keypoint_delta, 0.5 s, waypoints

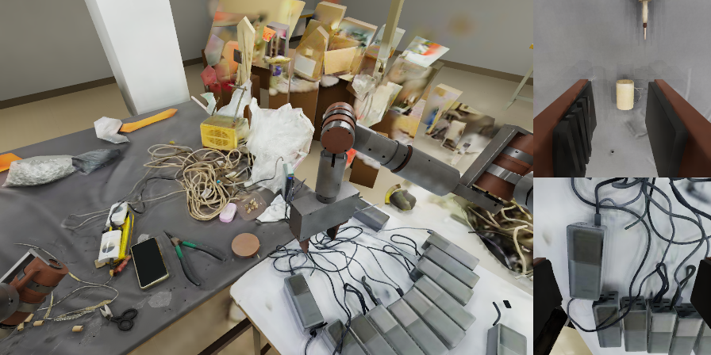R 118 513 371, 0 100 0, 89 0 45, 72. L -781 656 277, -1 100 1, 85 0 53, 27. Base. Camera 691, -1 65 76, 100 1 0

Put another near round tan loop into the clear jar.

R500500499499499501499500502 L500509498506499502499500498 B500500499
